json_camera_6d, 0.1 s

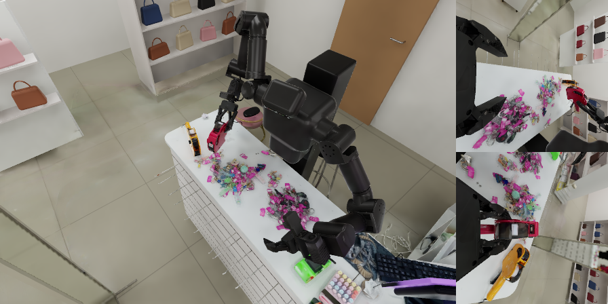R -35 -123 1441, -32 92 21, -87 -37 31, 47. L 184 332 1087, -44 5 90, 78 -47 41, 103. Camera 1177, 0 -66 -75
{"right": {"position": [-0.035, -0.123, 1.441], "rotation": [-0.364, 0.086, -0.928, -0.875, -0.375, 0.308], "gripper": 0.047}, "left": {"position": [0.184, 0.332, 1.087], "rotation": [-0.438, -0.884, -0.167, 0.783, -0.466, 0.412], "gripper": 0.103}}

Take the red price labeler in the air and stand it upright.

{"right": {"position": [-0.025, -0.105, 1.426], "rotation": [-0.322, 0.103, -0.941, -0.907, -0.320, 0.275], "gripper": 0.002}, "left": {"position": [0.184, 0.332, 1.087], "rotation": [-0.438, -0.884, -0.166, 0.783, -0.465, 0.413], "gripper": 0.103}}
